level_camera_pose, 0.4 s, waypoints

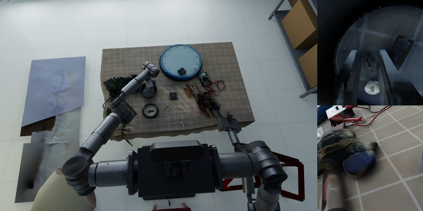R 447 1163 401, -5 38 92, 93 34 -9, 80. L -96 1195 620, 0 100 0, 31 0 -95, 12. Camera 1213, -2 93 37, 100 2 0
R612791350495538592593534491080 L476799405500600500531500405012

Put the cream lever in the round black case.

R612791350495538592593534490080 L476796405500600500531500405020
